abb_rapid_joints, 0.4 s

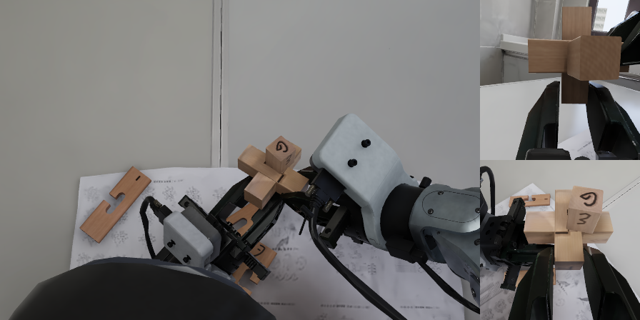R joints -42 -47 10 -31 47 67 35, 267 -46 151, 28 74 -60, 89 -44 -13, 19. L joints -8 3 -25 12 -10 -34 -15, 281 -25 120, 78 -56 27, -60 -79 12, 19. Camera 72 -23 737, 34 5 -94, 16 -99 0
T_ROB_R: MoveAbsJ [-42.3,-47.2,10.4,-30.5,46.8,67.4,35.5], vmax, fine, tool0;
T_ROB_R: g_MoveTo 19.1;
T_ROB_L: MoveAbsJ [-7.9,3.5,-24.8,12.1,-9.7,-33.9,-14.9], vmax, fine, tool0;
T_ROB_L: g_MoveTo 19.0;

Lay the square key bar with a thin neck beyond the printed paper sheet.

T_ROB_R: MoveAbsJ [-46.1,-43.1,8.0,-30.8,51.6,77.7,27.0], vmax, fine, tool0;
T_ROB_R: g_MoveTo 0.0;
T_ROB_L: MoveAbsJ [-7.4,2.6,-28.9,10.3,-7.2,-31.8,-3.4], vmax, fine, tool0;
T_ROB_L: g_MoveTo 0.0;
